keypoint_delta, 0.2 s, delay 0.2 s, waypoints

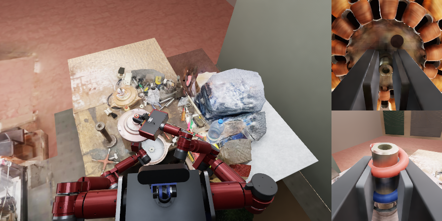R -149 806 459, -89 18 42, 45 12 89, 15. L -161 913 450, 9 -99 8, 13 9 99, 11. Camera 1315, 0 85 53, 100 0 0

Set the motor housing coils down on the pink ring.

R499498496501501505497500497 L501499499496498486499501508
